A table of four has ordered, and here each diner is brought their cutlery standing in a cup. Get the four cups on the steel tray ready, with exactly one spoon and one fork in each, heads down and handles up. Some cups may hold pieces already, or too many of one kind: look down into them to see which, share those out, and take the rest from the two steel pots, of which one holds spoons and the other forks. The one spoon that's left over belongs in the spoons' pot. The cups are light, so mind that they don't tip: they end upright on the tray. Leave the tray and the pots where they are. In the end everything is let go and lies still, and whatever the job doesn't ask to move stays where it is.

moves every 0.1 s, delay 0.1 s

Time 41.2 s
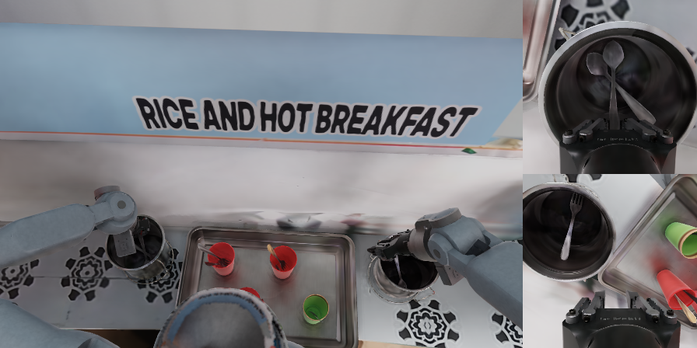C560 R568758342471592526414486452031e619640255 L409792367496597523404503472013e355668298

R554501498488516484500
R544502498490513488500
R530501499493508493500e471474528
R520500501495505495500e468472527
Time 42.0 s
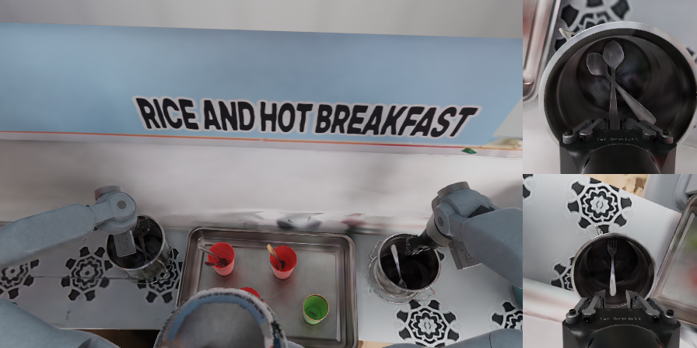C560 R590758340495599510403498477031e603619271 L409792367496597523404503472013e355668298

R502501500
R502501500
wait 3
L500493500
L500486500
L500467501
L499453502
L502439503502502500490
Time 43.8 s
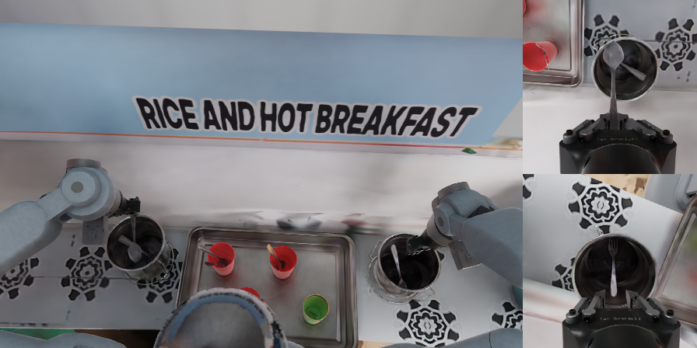C560 R590758340496599510403498477031e603619271 L422738360505594533400504505013e348668278

L544489478513527501490e497502477
L522496483507518498490
L508498492504510499490e512428461
L517499487507519497490e517424444
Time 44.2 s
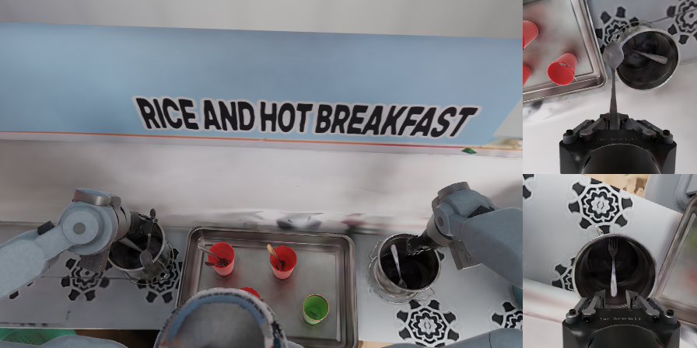C560 R590758340496599510403498477031e603619271 L436734353517590541406503533013e347668269

L528499478510528495490e516447436
L539503467511535493490e509483440
L548505462510538491490e507497451
L552508460509540490490e506496469
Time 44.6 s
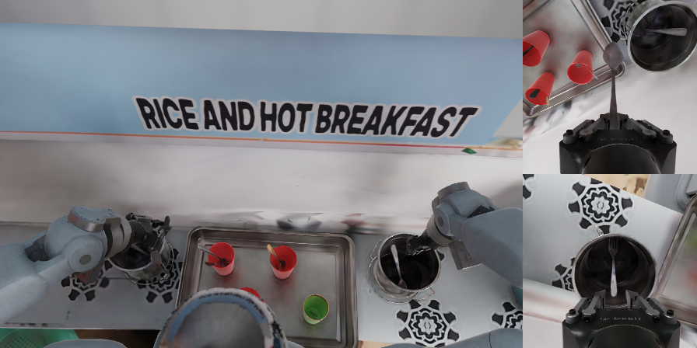C560 R590758340496599510403498477031e603619271 L444733348533583544418502558013e350652255

L551510462509539490490e503497489
L547512465507536489490
L542513471504532489490
L539513477503530489490
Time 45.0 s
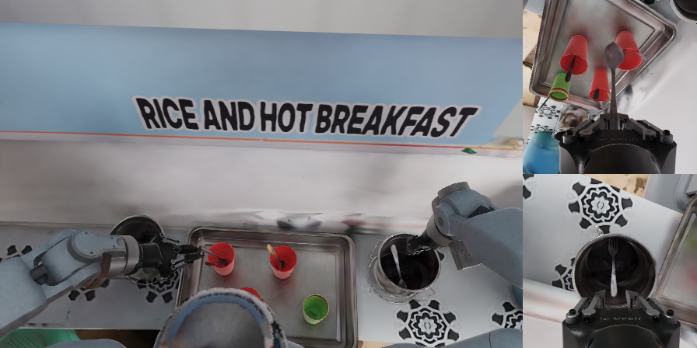C560 R590758340496599510403498477031e603619271 L465735331565571526461502592013e350652250

L539513478502529488490
L539513480501529488490
L539514482500528488490
L533512487499523490490
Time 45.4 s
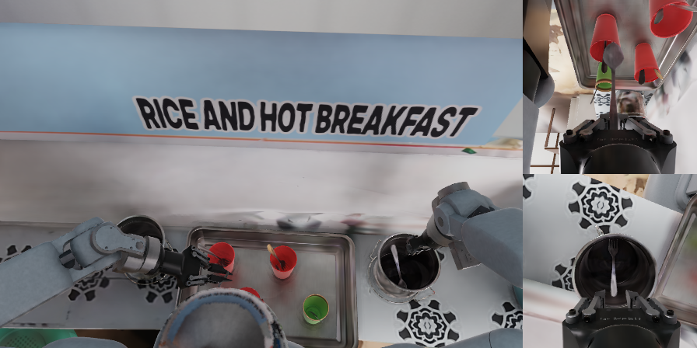C560 R590758340496599510403498477031e603619271 L483741316582557488512502599013e347683269

L528510489498519491490e524580534
L518506495499513494490e521552523
L512504499499507497490
L505502502500503499490
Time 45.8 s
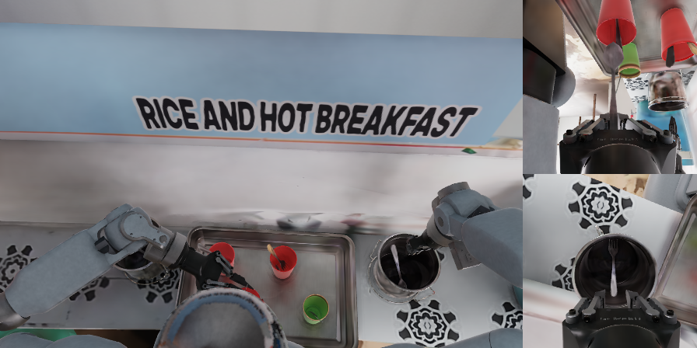C560 R590758340496599510403498477031e603619271 L492744309581547466537503593013e354711281

L502501502
L500501503
L500500502
L500500502
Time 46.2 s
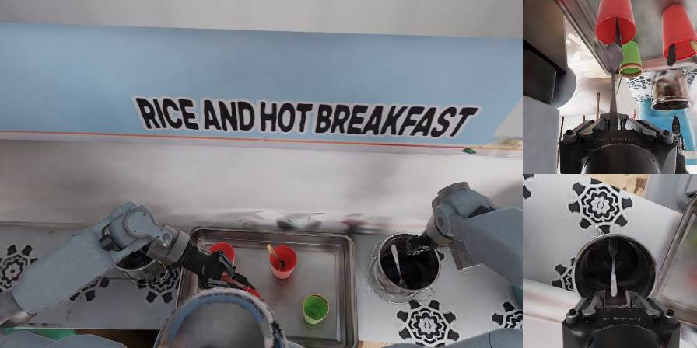C560 R590758340496599510403498477031e603619271 L493745309581547464539503592013e355714283

L500500502
L500500502
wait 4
L500502500501500503490
L500503500501499506490
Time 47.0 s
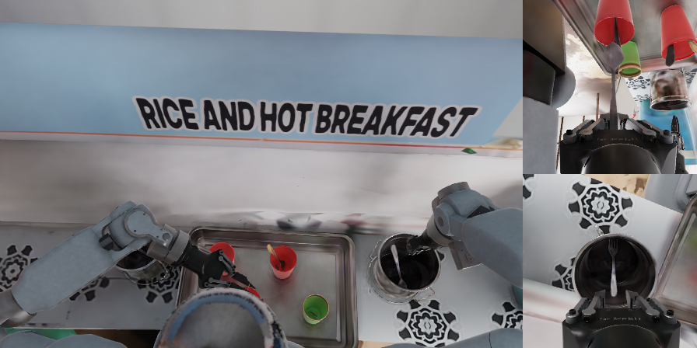C560 R590758340496599510403498477031e603619271 L493745310581548465539503592013e355714283

L501514499501500505490
L501526499501500503490
L501537499
L500542498
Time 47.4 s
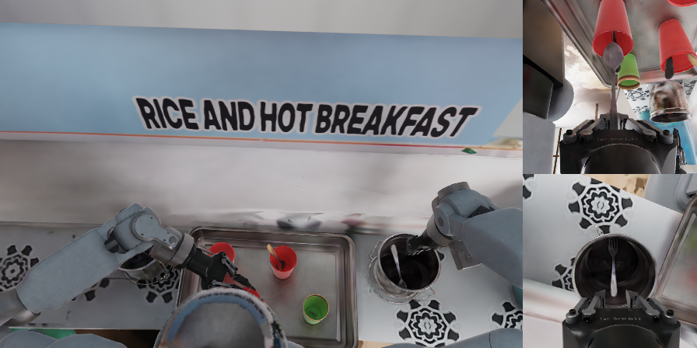C560 R590758340496599510403498477031e603619271 L493753310578553467538502592013e356715284

L500538498
L499530499
L499522500
L500518500
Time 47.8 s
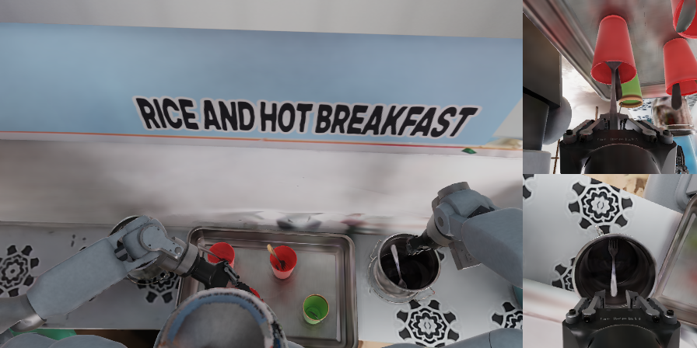C560 R590758340496599510403498477031e603619271 L493766310578553466538503592013e357719283

L500510500500500500519e499497504
L500504499500500500519e498495504
L498501500500500501516
L499500500499500500505
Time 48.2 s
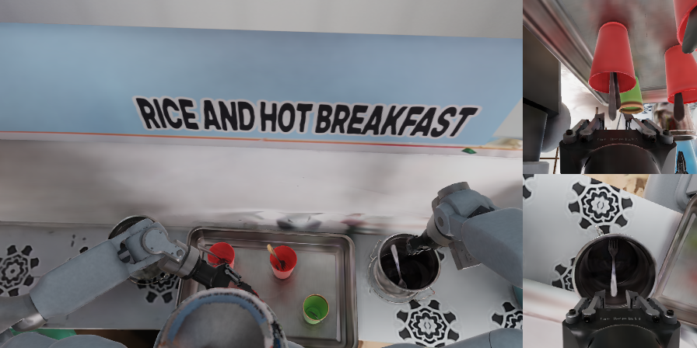C560 R590758340496599510403498477031e603619271 L494770310578553466538503592028e358719283

hold
hold
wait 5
R499506501 L497496500
R499513503 L493491500
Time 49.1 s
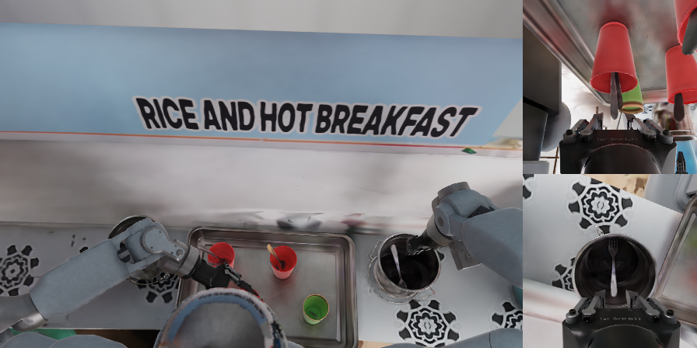C560 R590758341496599510403498477031e603620272 L493770310578553466538504592030e357718283

R496529507e492505535 L484480501
R495541511e491513547 L478470501
R496553509 L470461503
R496559511499499500500 L466455502
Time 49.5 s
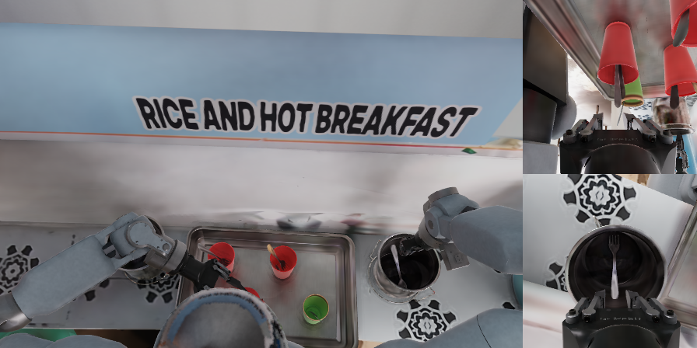C560 R589768344496599511403498477031e601622283 L487763310578552466538505593030e354711281

R496550507 L469460503
R497538505 L474466502
R498525504 L482477501
R498518502 L489486502
